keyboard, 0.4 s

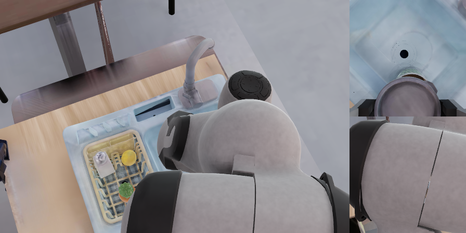R 115 984 392, -2 100 1, 39 0 92, 64. Camera 1107, 0 90 43, 100 0 0

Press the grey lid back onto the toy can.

> f13 x5
